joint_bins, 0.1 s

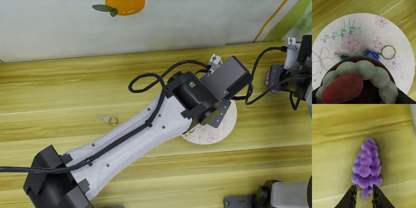R joints -17 86 50 -26 -3 -5, 339 -326 71, 47 -10 -87, -20 -98 0, 19. L joints -57 96 87 -57 -10 -21, 240 -84 169, 34 -23 -91, -57 -82 -1, 53. Camera -10 52 834, 36 -3 -93, -8 -100 0

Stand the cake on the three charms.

128 128 128 128 128 128 51 128 129 126 131 129 128 127
